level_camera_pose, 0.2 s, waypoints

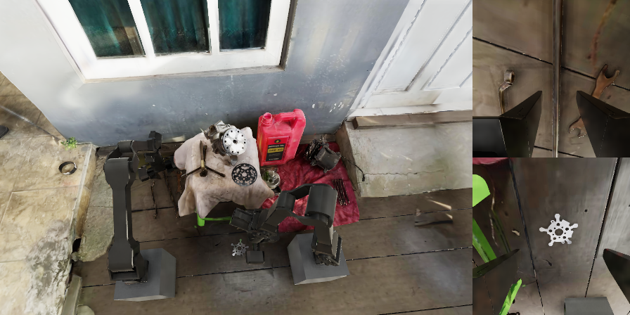R 27 964 217, -23 97 -2, 4 -1 -100, 85. L -359 1026 528, 1 100 -4, 91 1 41, 35. Camera 762, -2 85 52, 100 2 0
R507741304477597498504499400085 L410756382501600496591501541035

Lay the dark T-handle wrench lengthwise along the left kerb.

R507741304477597498504499400086
